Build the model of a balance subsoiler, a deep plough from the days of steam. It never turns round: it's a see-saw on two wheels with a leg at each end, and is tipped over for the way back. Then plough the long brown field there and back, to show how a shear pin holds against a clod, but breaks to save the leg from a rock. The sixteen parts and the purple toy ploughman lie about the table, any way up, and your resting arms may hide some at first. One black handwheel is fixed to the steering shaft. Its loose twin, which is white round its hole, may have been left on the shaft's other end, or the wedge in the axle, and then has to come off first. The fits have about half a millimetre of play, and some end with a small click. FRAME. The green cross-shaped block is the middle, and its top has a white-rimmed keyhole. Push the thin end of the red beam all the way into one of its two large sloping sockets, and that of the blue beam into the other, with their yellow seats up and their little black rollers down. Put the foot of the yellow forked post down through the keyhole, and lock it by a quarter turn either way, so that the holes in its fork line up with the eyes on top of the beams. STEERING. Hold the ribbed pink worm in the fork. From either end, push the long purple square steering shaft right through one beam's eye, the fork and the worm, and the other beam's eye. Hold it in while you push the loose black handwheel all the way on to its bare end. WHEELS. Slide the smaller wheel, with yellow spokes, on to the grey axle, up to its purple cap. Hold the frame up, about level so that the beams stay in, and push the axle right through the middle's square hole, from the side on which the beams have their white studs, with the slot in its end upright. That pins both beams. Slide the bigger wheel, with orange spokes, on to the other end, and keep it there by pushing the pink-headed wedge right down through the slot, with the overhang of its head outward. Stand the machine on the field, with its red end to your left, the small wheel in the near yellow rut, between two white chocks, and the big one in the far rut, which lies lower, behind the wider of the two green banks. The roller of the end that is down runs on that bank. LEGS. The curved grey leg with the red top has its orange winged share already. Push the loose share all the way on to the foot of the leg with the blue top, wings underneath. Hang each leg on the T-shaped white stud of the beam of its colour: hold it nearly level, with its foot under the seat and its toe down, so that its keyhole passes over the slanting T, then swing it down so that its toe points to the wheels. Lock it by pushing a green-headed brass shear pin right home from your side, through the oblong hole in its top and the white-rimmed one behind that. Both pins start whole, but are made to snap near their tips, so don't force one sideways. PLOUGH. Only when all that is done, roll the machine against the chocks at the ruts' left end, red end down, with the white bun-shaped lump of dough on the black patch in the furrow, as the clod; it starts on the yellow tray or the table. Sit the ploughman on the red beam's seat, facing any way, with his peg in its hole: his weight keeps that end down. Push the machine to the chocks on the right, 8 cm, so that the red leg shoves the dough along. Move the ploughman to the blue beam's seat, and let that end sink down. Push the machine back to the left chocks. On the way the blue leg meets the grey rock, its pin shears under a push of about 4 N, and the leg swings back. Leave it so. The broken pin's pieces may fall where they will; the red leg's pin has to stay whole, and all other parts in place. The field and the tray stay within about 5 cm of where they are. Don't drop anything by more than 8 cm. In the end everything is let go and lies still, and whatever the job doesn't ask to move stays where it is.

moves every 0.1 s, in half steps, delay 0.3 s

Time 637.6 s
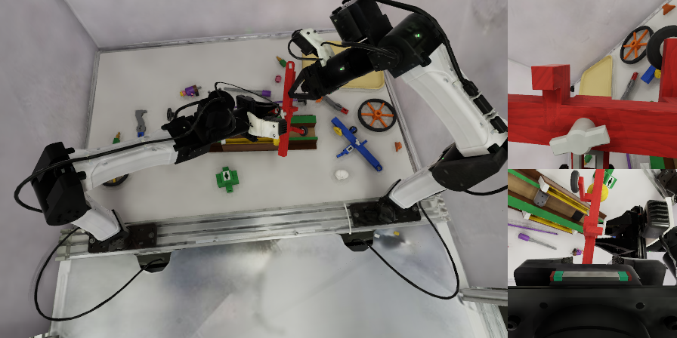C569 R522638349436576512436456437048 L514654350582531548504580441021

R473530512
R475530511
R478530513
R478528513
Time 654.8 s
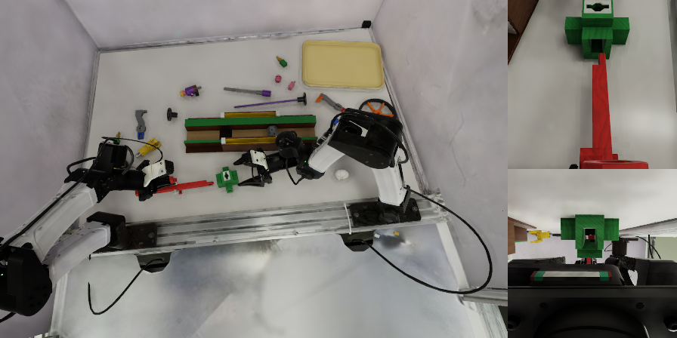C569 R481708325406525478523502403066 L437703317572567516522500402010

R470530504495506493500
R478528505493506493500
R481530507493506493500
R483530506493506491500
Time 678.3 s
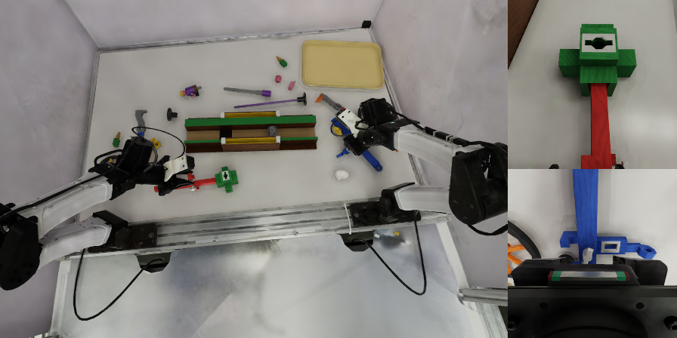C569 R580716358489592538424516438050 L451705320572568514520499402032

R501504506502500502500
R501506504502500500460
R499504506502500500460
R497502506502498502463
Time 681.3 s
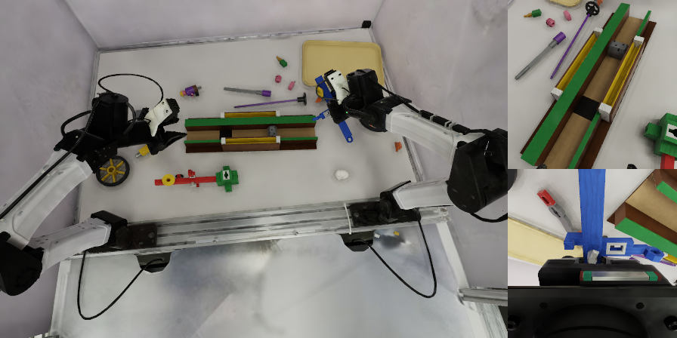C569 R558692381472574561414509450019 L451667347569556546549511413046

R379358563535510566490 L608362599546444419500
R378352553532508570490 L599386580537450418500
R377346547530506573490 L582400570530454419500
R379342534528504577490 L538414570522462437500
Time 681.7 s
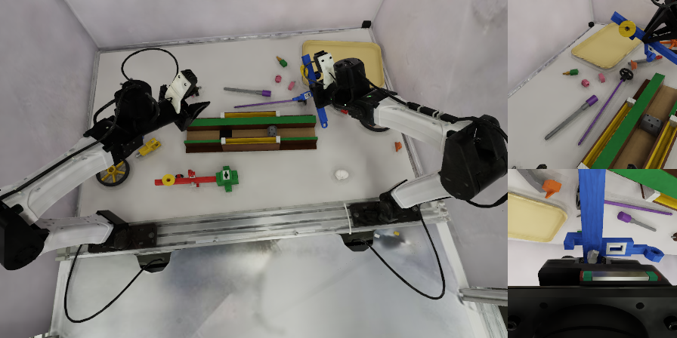C569 R542681390460559570412495454019 L469653362569532565564515425046

R380338526527502579490 L509422569518470453500
R381336514525500581490 L479448553513474474500
R384334507523498582490 L468476535509476489500
R386330495521494584490 L465498527503478496500
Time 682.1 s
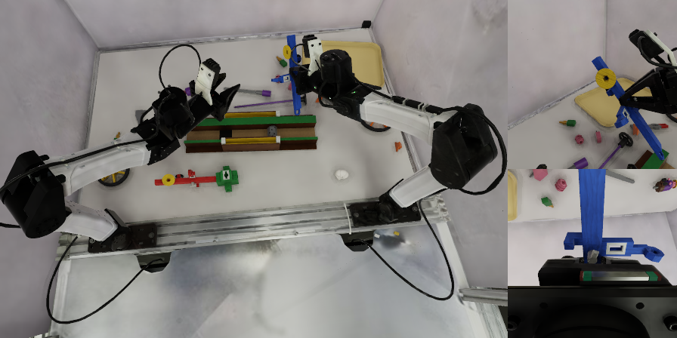C569 R525669395447540575415475454020 L486647369566507575575502434046

R391328486518492586490 L467504525504480497500
R405342480515488583490 L471504522504484497500
R416358477513486579490 L472504520504484497500
R434374475511488569490 L472504520502486498500
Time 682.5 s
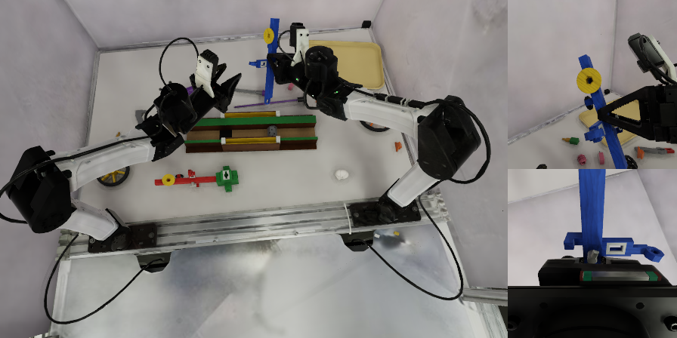C569 R505655396435516575429451449020 L486642372562501578578499438046

R444380473510488563490 L472506520502486498500
R462392475511490549490 L476508517502488500500
R479400481511494539490 L483508510500490500500
R492414487512498529490 L493508505
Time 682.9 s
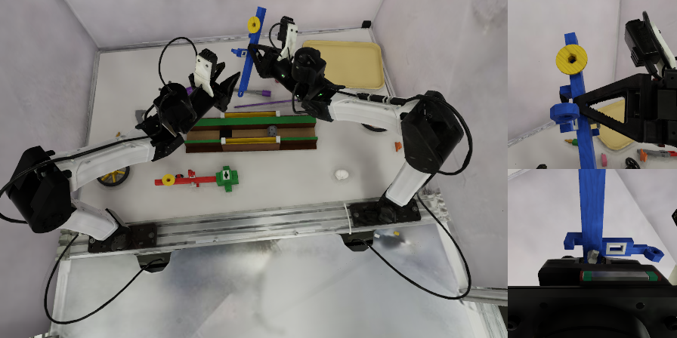C569 R494647394430499572445437446019 L485641373561500579579499439046

R495424491511498523490 L498506502
R495430491511498521490 L502506500
R495432491509500519490 L504506497
R495440491508500517490 L504506497
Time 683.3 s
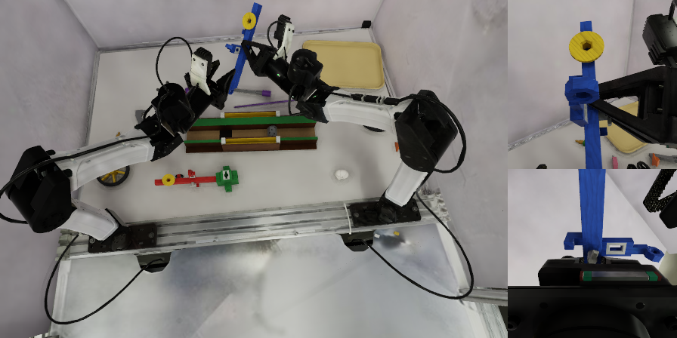C569 R491642393429491570453432444019 L482642375556499583583499444046

R497460490506500511490 L504504499
R499482494503500506490 L504504497
R504496499 L504504499
R504500501 L504504497
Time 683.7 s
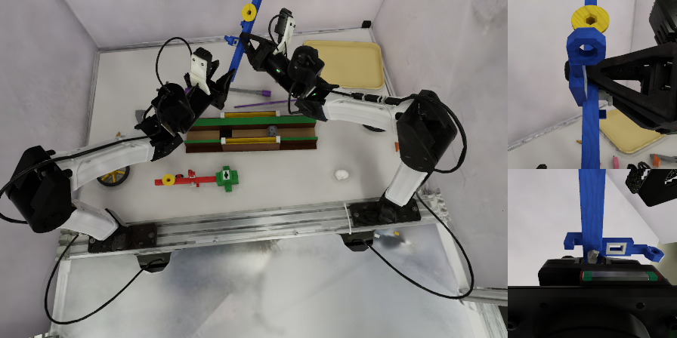C569 R490634392430483569459430441019 L482642375556499583583499444046

L504504497
L504502497
hold
hold
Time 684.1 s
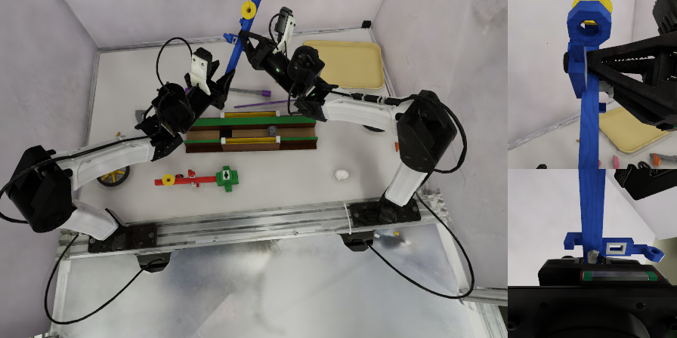C569 R490633392430482569460430441020 L482642375556499583583499444046

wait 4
L508500511501504504500
L517500522503506508500
L524498531503506506500
L527484535504504503500
L523472533506504499500
L520468532506502499500
L518470530506502497500
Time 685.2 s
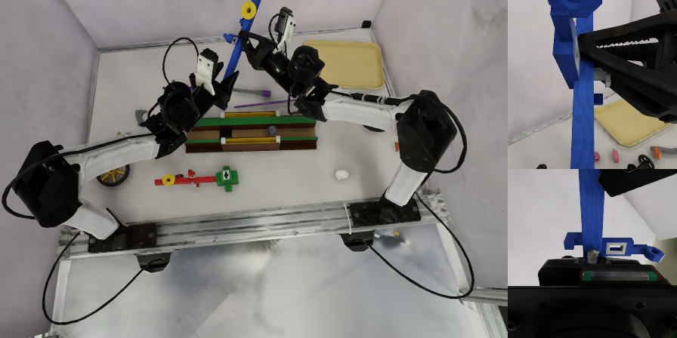C569 R490634392430482569459430441020 L484646377557503582582501443046

L516474526506502499500
L511476521506502499500
L509474519506502499500
R500504500 L509472519506502497500
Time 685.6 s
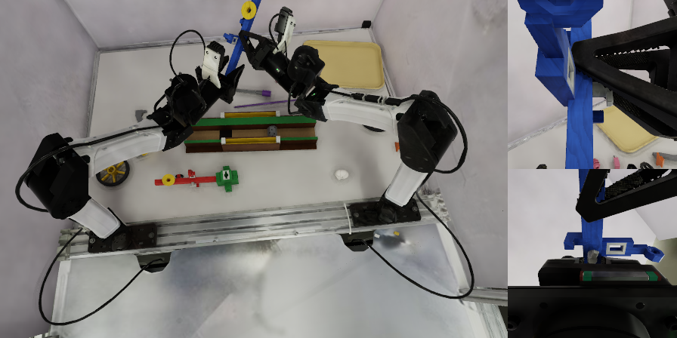C569 R490633391430482569459430441020 L488645381558503582582501442046

L508470517506502497500
L506472513506502497500
L503472510506502497500
L497472508505500495500
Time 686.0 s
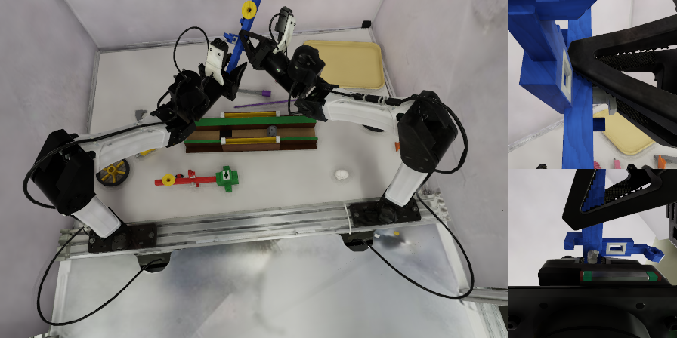C569 R490633391430482569460430441020 L489646384558503582582502442046

L493472507505498493500
L493472507505498493460
L493472507505498495460
L495472507505498495469
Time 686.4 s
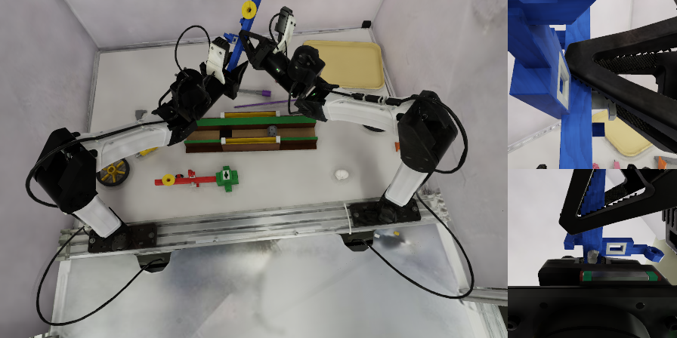C569 R490633391430482569459430441020 L490646384558503581581502442046

L500472500505502495487
L502472500505502495487
L502472500505502495487
L502472500505500495490
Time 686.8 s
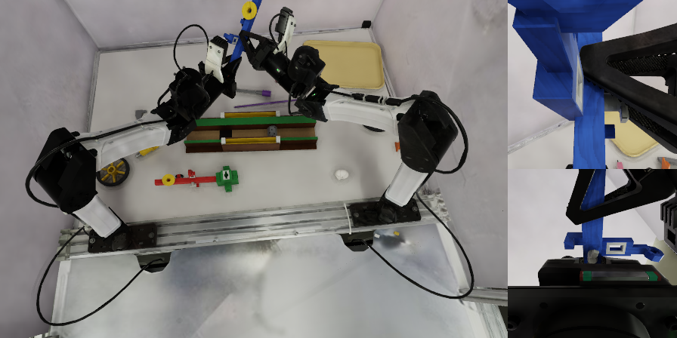C569 R490633391430482570459430441020 L489646385557503582582501443014

L502472500505500495490
L502472500505500495490
L500474500505500495490
R498504500 L500476500505500493490
R498506500 L500480498503500494490
R496506501 L500480498503500494490
R496506501 L500480498503500494490
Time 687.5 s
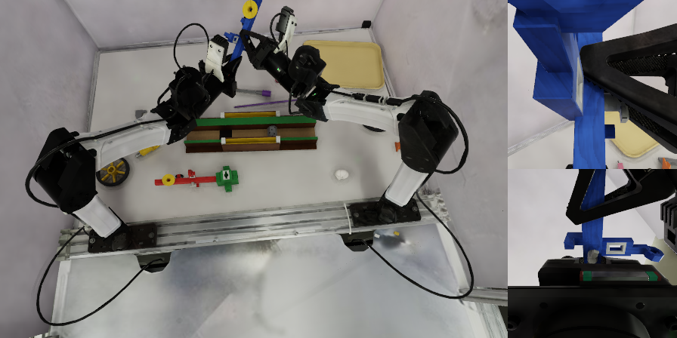C569 R490633392431482570460430441020 L489645385557503582582502443014

R498506500 L498480500503500494490
R498506500 L498482500503500494490
R498506500 L498482500503500494490
R498506500 L500482498503500494490
R498506500 L500482498503500494490
R498506500 L500482498503500494490
R498506500 L498482500503500494490
R498506500 L498484500503500496490
R498506500 L500484498503500496490
R498506500 L500484498
R498506500 L500484498
R498506500 L500484500
R498506500 L500484500
R498506500 L500484498
R498506500 L500484498
R498506500 L498486500
R498506500 L498486500
R506500501500500498523 L506494497502500500490
R512496502502502498523 L515502494500500502490
R506498501502502500522 L508502499
R494506497498498498500 L498524502497500508490
R511526490497500490500 L496538501496500513490
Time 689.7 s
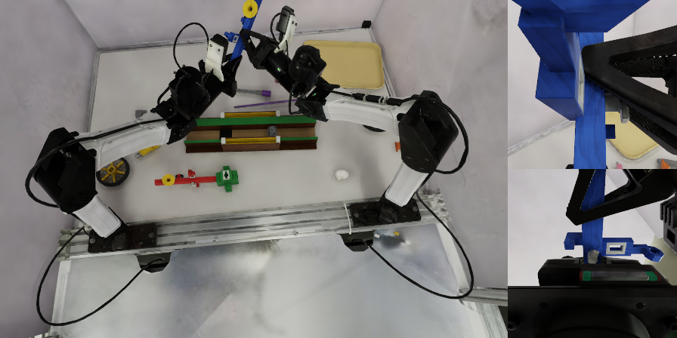C569 R491632392431481570460430441030 L489643386557501582582500443014

R530542484496500484500 L496544503494500515490
R556556464492498473500 L498548500494500519490
R574564452491496461500 L498548500494500519490
R583562442488488441500 L498552500494498519490
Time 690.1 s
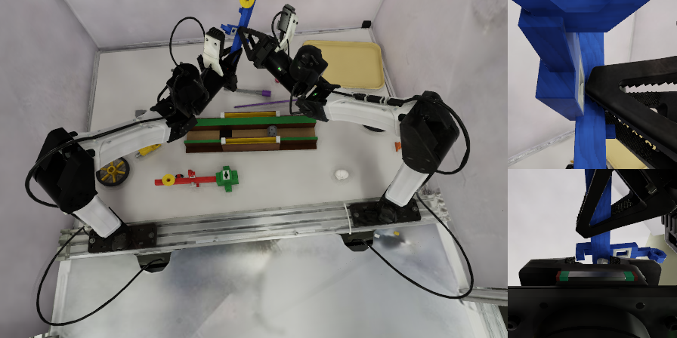C569 R491631389429479568462431439042 L490638385558496582582497442014

R589562440486482423500 L494554503492496519490
R590556431485472415500 L497576504485496526490
R588570420482466408500 L499584504483498526490
R588600418474464399500 L501582504483498526490
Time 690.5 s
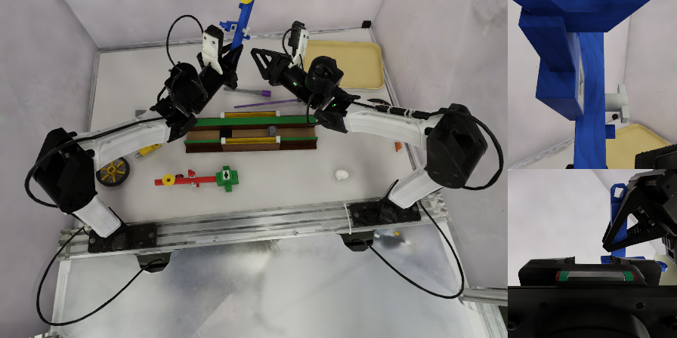C569 R500640381425497566452434442042 L490634385558490581581496441014

R590618421472464393500 L500580502481500523490
R596620406469460387500 L500570502482500519490
R606614391468454385500 L500552502486500514490
R606596391470454393500 L500532502491500507490
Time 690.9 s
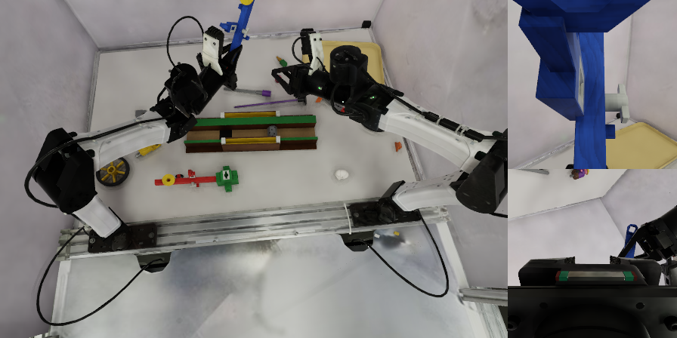C569 R514648371424535555436452440042 L490636385557492581582500442014

R606588401472456399500 L502516502494500503490
R592568419477464418500 L502508502
R582538437482470438500
R557508460492464473500 L508472483502502500490
